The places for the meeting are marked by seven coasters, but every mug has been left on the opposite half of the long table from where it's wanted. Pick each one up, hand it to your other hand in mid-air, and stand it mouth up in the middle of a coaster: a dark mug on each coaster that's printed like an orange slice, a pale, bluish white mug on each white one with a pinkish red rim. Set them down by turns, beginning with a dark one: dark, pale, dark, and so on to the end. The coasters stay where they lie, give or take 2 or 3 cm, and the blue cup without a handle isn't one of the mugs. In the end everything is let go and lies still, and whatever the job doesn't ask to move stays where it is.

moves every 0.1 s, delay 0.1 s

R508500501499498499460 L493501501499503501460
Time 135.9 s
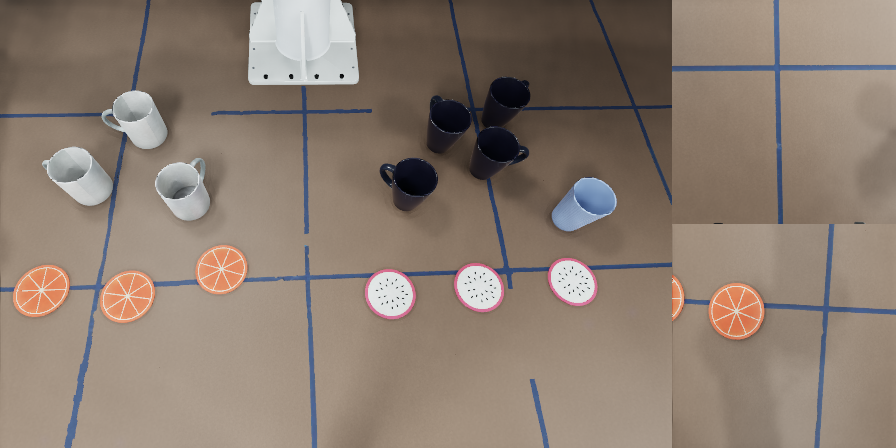C566 R304641333500600504400501492089 L697644353491599506400491498088

R516500502498496499460 L486503501497505502460
R537499504496491497460 L467507503494512505460
R556499506494487496490 L451510505491517508490
R578498508492482494460 L430514507488525511460
R594498510490478492473 L414517509485530514476
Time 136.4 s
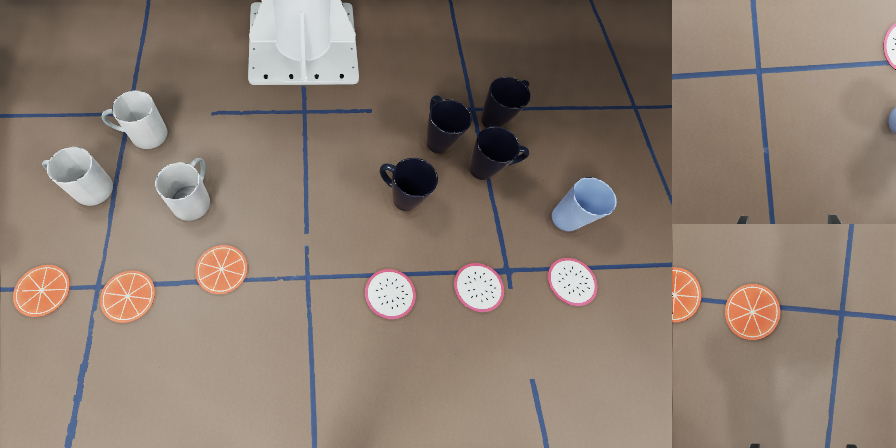C566 R312642334502600501401502486055 L691645354488599503401487507053

R605498511489475491485 L403519511483534515486
R612497513489473490485 L396520512482537516486
R615497514488472490491 L392520514481538517500
R617497514488472490500 L390520515481539517500
R618497514488472490500 L390521515481539518500
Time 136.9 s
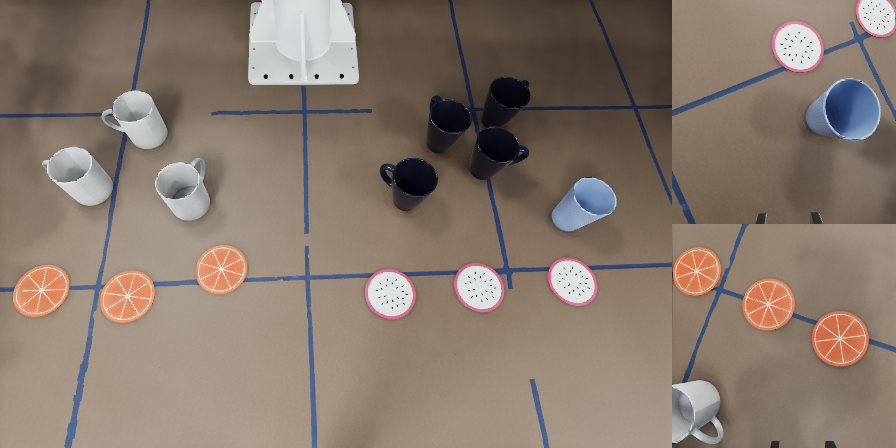C566 R342641337512599492408508461034 L662651356472596492413478543034

R618497514488472490500 L391521516482539518500
R618496515488472490500 L391522516482539518500
R619496514488472490500 L391522516481539518500
R619496515488472490500 L394525515482538517500
R619496515488472490500 L397527514482536517500
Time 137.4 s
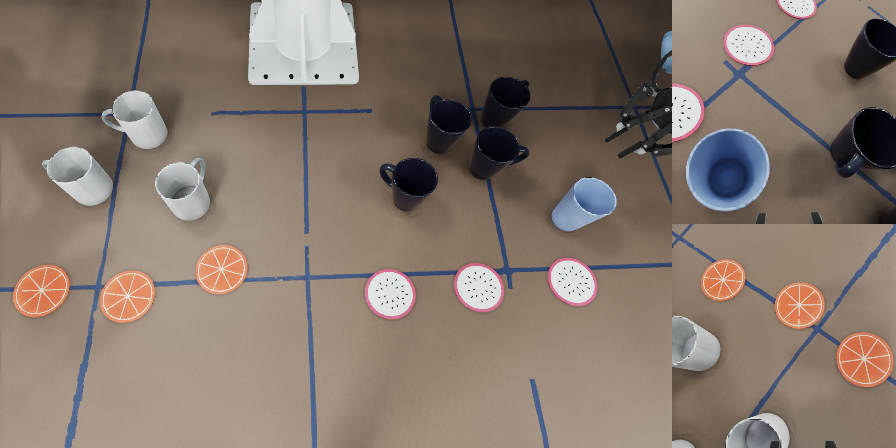C566 R377641340525596485424509435034 L630658360451587490442477578034

R619496515488472490500 L410530512484532515500
R619496515488472490500 L422532511486527513500
R619496515487472490500 L443531508490520509500
R619496515487472490500 L461528506493514506500
R619496515487472490500 L476521503496508504500
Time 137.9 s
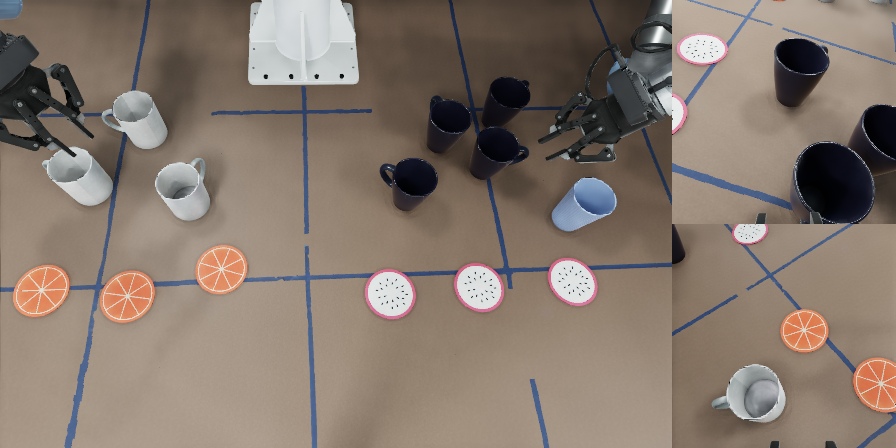C566 R412640344539590483447506415034 L604667363437578495473484595034

R618497515488472490500 L487513502498504502500
R618496515488472490500 L493507501
R618496515488472490500 L496504500
R617497515488472490500 L498502500
R615497515488472491500
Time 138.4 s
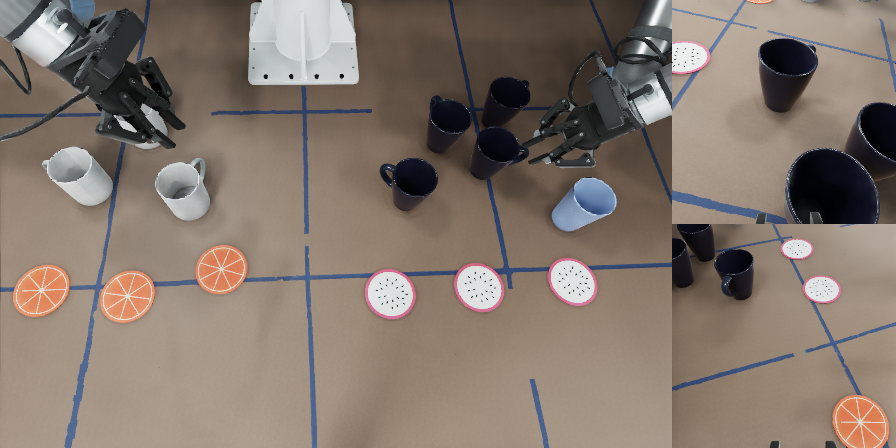C566 R447639348553584485474499403034 L600671364435576496478486597034

R604497513489475492500
R594497512490478492500
R574497510492483494500
R558498508494486495500
R538498506496491497500
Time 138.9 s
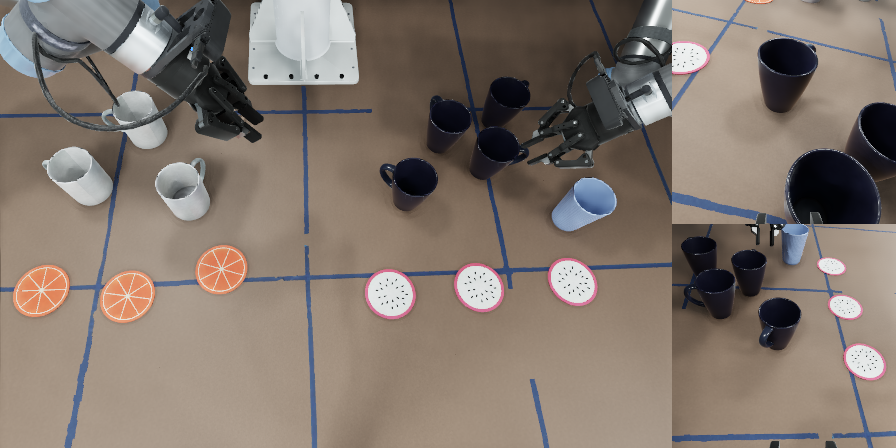C566 R477639352562578490498489401034 L600671364435576496478486597034

R524499504498494498500
R513499502499497499500
R507499501
R504499501
R502499501
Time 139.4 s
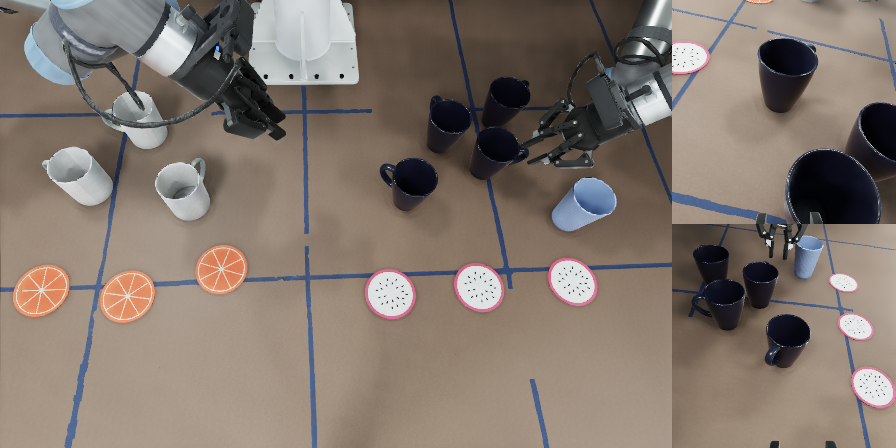C566 R484638352564576492504486401034 L600671364435576496478486597034

hold
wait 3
L494505500
L487510499
L479519499
L473526499
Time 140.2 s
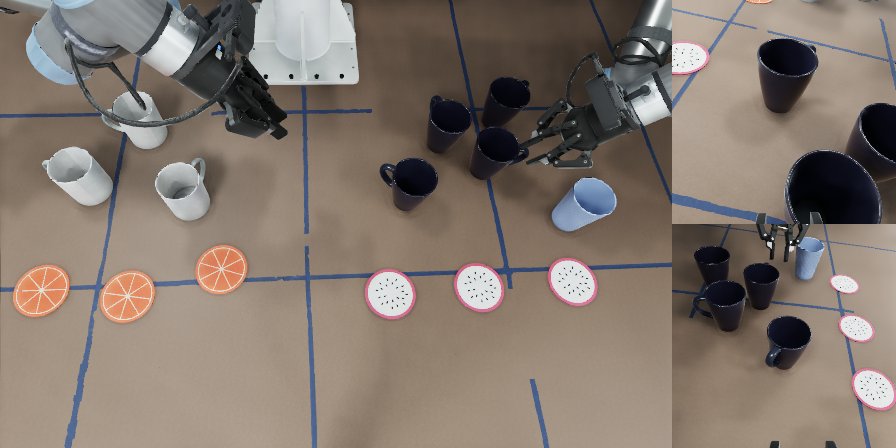C566 R485638353564576492504486401034 L599672364435576496478486597034

L473528499
L475527499
L479523499
L483519499
L488512500500500500466
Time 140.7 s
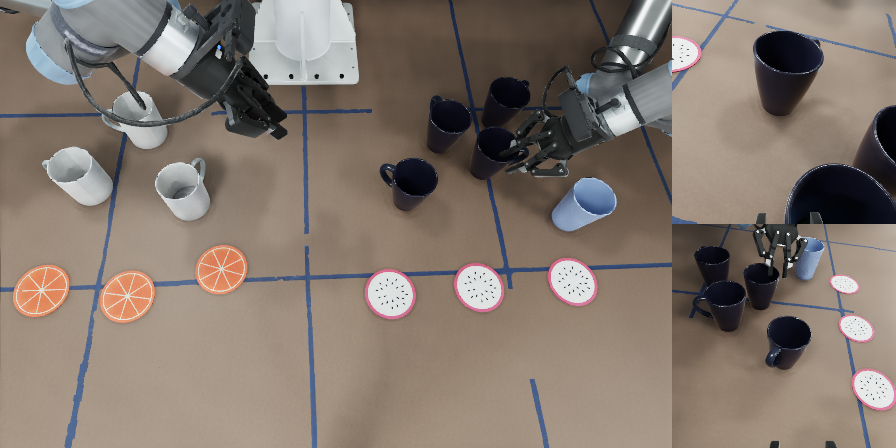C566 R485638353565576492504486401034 L591679364435576496478486597034

L492507500500500500466
L496502500500500500466
L498500500
L499499500500500500480
L499499500500500500489
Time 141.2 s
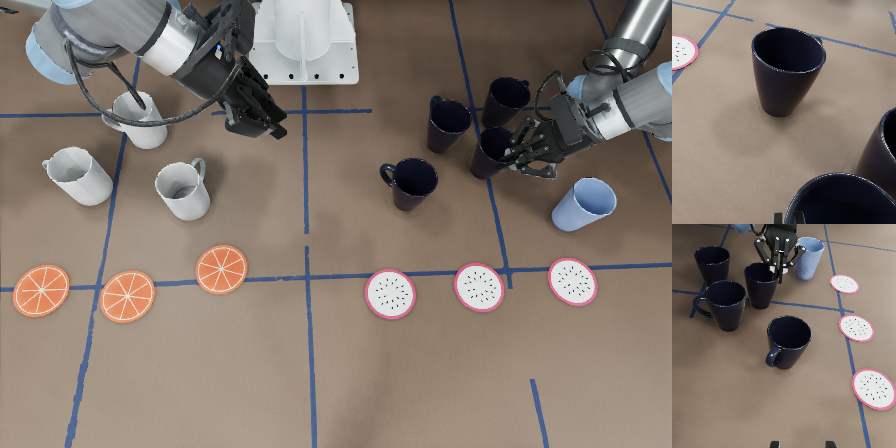C566 R485638353564576492504486401034 L589681364435576496478486597011

L499499500500501500489
L499500500500501500489
hold
hold
hold
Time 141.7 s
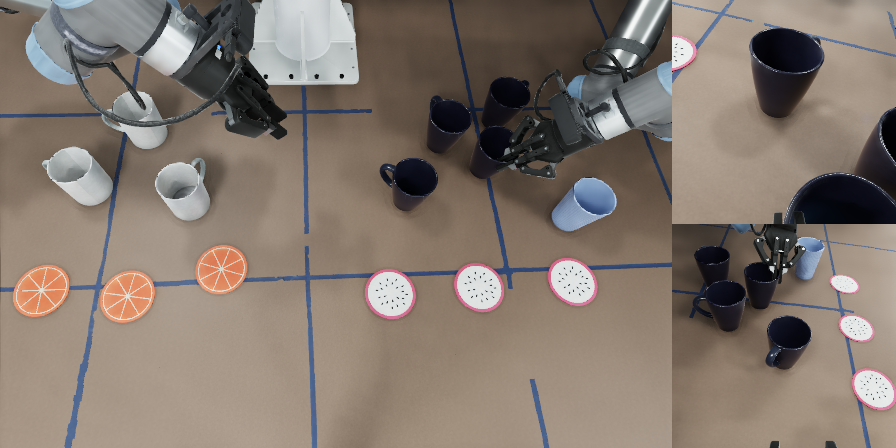C566 R485638353564576492504486401034 L589681364435576497479486597011

L500493500
L500487500
L500470500
L501457501
L496438499
L492423498
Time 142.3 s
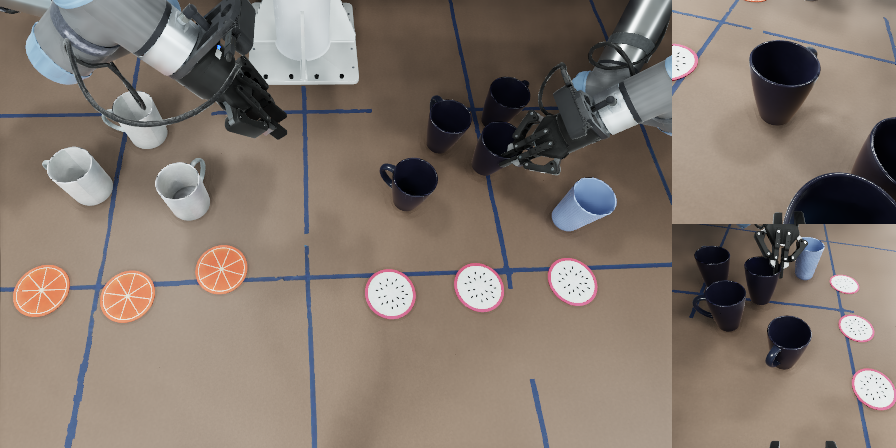C566 R485638353564576492504486401034 L589675363435576497479486597011

L475421493
L459424488500502500490
L438441482
L421456476500504500490
L408473472500505500490
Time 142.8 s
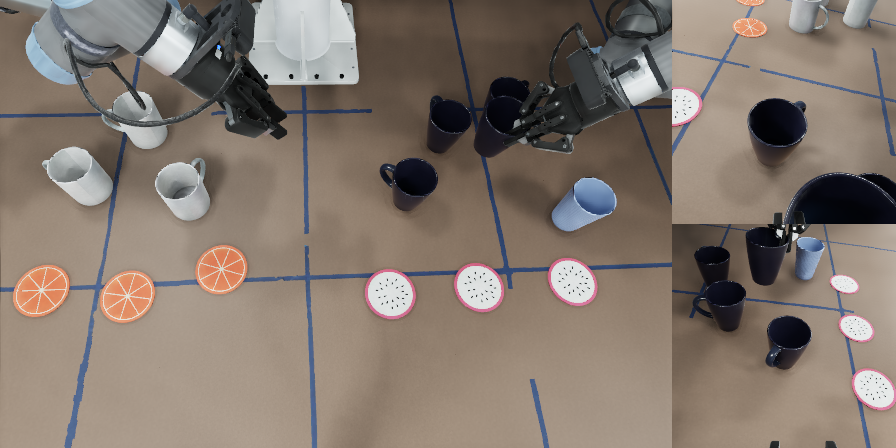C566 R485638353564576492504486401034 L580654360435576497480486597011

L400485470500505500490
L395493470500506500490
L393498469500506500490
L393501469500506500490
L392502468500505500490
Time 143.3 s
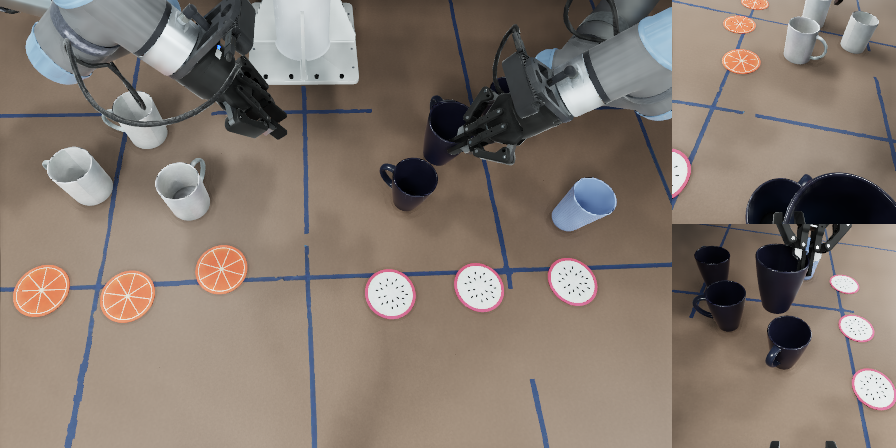C566 R485638353564576492504486401034 L551649351435576501485486598011

L392503468500505500490
L392503468500505500490
L394503469500505500490
L396503470500505500490
L406502473500505500490
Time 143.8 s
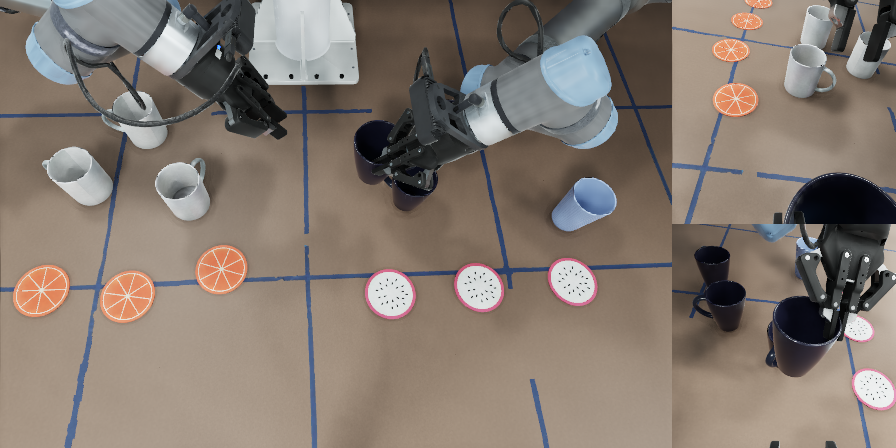C566 R485638353564576492504486401034 L519650341435576505491486599011

L415502476500505500490
L433501482500504500490
L448501486
L466501492
L479501495
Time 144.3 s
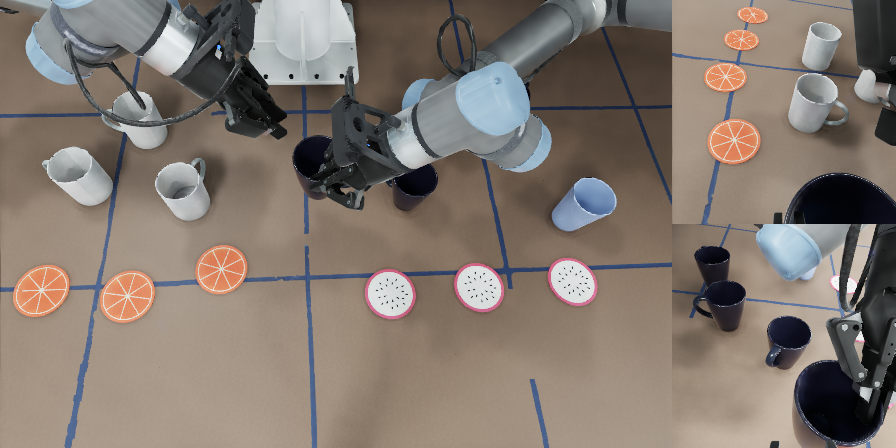C566 R485638353565576492504486401034 L496650334436576507495486599011

L488501498
L494501500
L496501501
L498501501
L498501501
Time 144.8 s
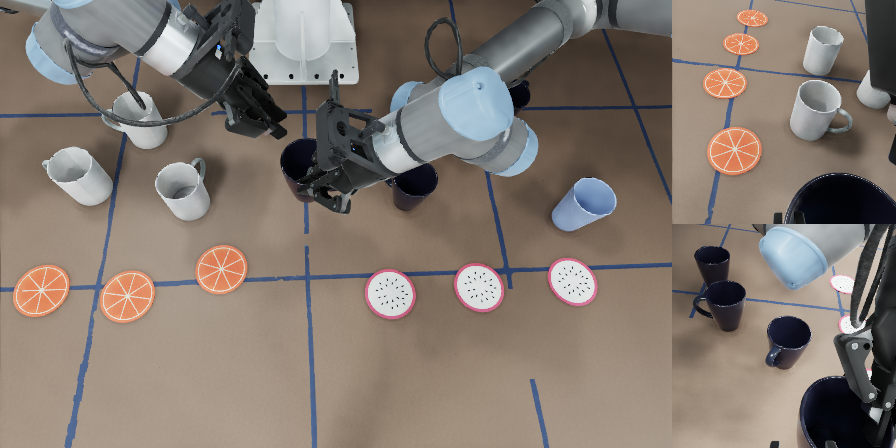C566 R485638353564576492504486401034 L492650333436576508496486599011

hold
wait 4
R505504499
R510508499
R519517498
R526524499
